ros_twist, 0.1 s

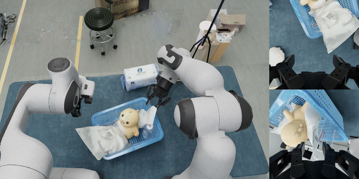R 394 -87 184, -73 47 -50, -35 -88 -31, 40. L 329 254 305, -1 2 -100, -100 2 1, 85. Camera -11 4 1142, 46 1 -89, 4 -100 1

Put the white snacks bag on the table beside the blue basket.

right_twist: {linear: {x: -0.037, y: 0.026, z: -0.026}, angular: {x: 0.03, y: 0.00, z: 0.00}}
right_gripper: {position: 0.040}
left_twist: {linear: {x: 0.000, y: 0.000, z: 0.000}, angular: {x: 0.00, y: 0.00, z: 0.00}}
left_gripper: {position: 0.085}
